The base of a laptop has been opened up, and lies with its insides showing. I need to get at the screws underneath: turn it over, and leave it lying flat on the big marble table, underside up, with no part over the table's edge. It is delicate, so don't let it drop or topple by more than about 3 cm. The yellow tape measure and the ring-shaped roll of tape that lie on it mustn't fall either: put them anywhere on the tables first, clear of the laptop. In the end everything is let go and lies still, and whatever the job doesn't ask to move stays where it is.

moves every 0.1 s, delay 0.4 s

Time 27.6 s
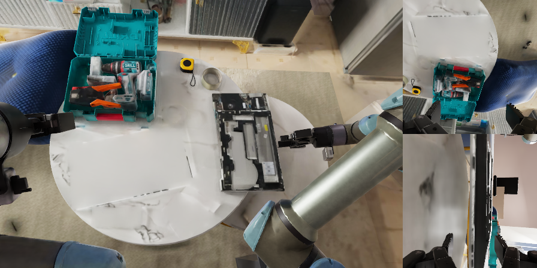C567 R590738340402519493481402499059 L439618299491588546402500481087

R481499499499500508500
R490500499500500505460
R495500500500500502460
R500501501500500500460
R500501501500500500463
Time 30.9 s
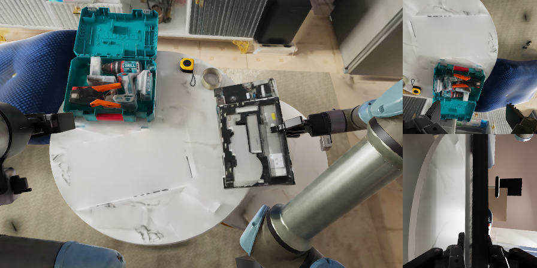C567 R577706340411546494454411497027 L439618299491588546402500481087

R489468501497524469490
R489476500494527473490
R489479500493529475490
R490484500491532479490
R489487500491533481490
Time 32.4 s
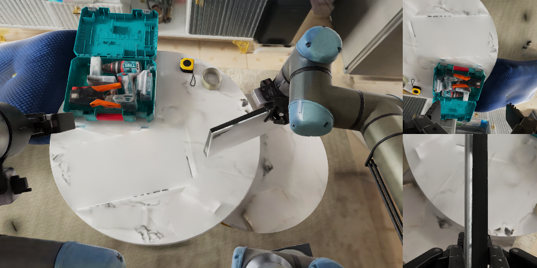C567 R562680338499600502472497596027 L439618299491588546402500481087

R486500500492538502490
R486501500491538503490
R485503500490537506490
R485503501489537508490
R486505501489536511490
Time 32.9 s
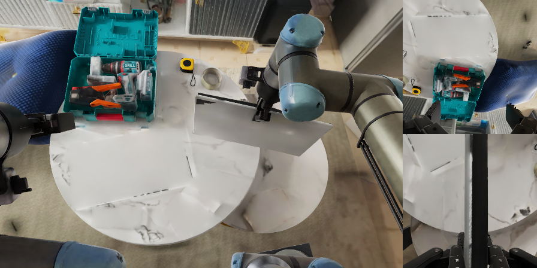C567 R555680338496599490538511592027 L439618299491588546402500481087

R486506501489536512490
R486509500490535514490
R485511500490535516490
R484515501492534519490
R483517501494533521490
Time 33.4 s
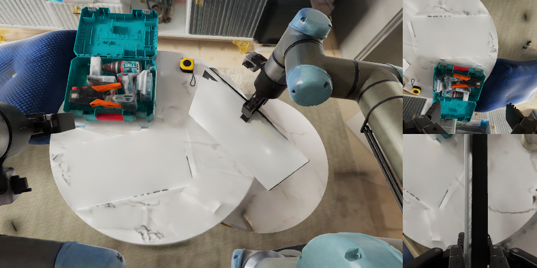C567 R548682337472594482578533553027 L439618299491588546402500481087

R482523501496530524490
R481527501497528527490
R481540502498520532490
R480549501500514536490
R483557501502506535490
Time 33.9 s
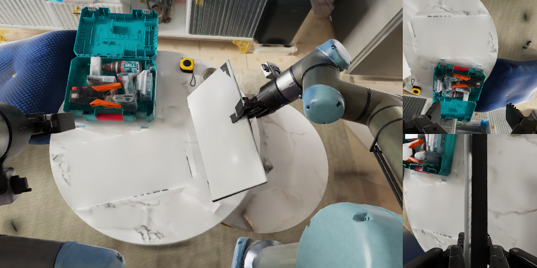C567 R541689337441580493579560510027 L439618299491588546402500481087

R485558500502503533490
R490551500502500524490
R493543501502500517490
R497529501501500508490
R499521501500500504490
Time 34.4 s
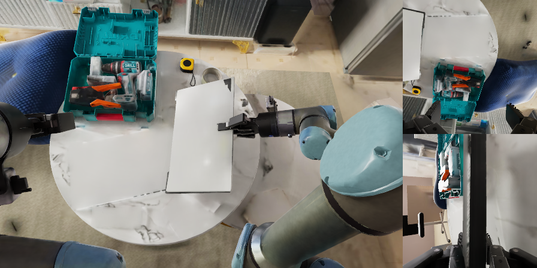C567 R532711337408539507539592496027 L439618299491588546402500481087

R500509501
R500504502
hold
hold
hold
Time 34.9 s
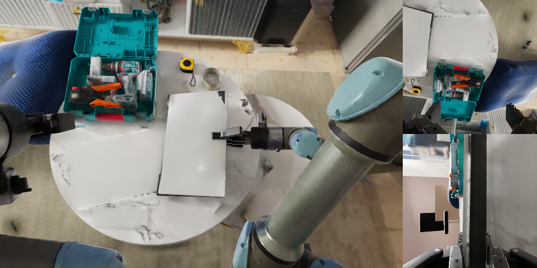C567 R530725337403524508524597498027 L439618299491588546402500481087

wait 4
R500501500500500498514
R500502500500500496505
R499503499500500492516
R498503499500500489510
R496504499499500486521
R495506500499500486516
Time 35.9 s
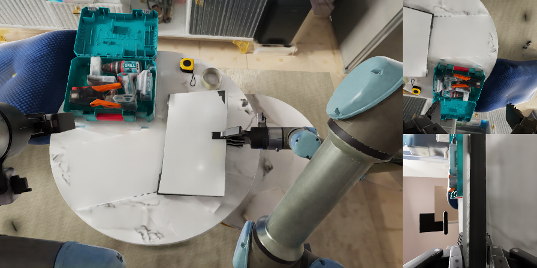C567 R530725337404526508526597497032 L439618299491588546402500481087

R494507500499500486525
R495507500499500486513
R495507500499500488520
R495507500499500489509
R496505500500500493511
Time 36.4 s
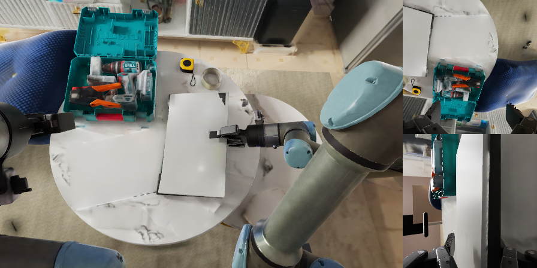C567 R529728337411545508544590496056 L439618299491588546402500481087

R497503499500500494500
R503501500
R508501499
R513500499
R514500499
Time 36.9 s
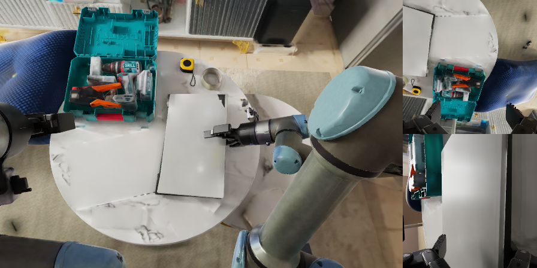C567 R527730337419558507558581495079 L439618299491588546402500481087

R514499500
R514500500
R517499500
R520500499
R528486499
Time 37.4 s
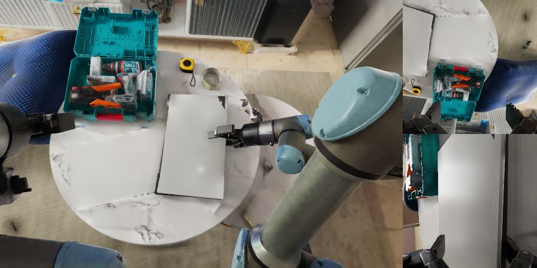C567 R531731337419559507558581495079 L439618299491588546402500481087

R533472498
R535458499
R532455498
R524464499
R517474499
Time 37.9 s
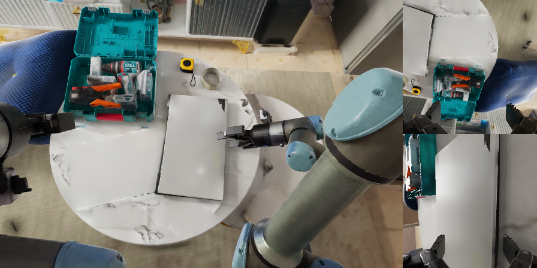C567 R543724336419559507558581495079 L439618299491588546402500481087

R508489500
R504495500
hold
hold
hold
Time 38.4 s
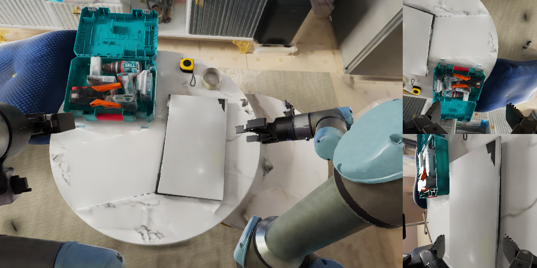C567 R551712335419559507558581495079 L439618299491588546402500481087

hold
hold
hold
hold
hold
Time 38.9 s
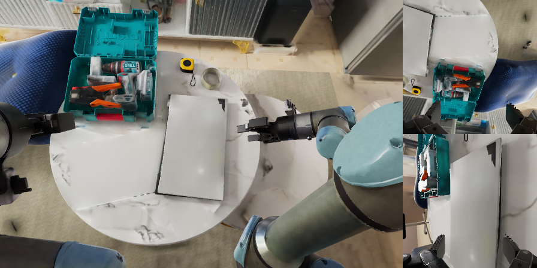C567 R551712335419559507559581495079 L439618299491588546402500481087

hold
hold
hold
hold
hold
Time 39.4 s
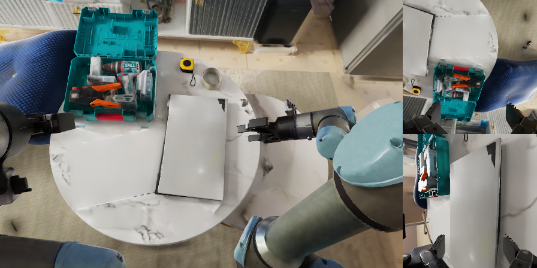C567 R552712335419559507559581495079 L439618299491588546402500481087

done
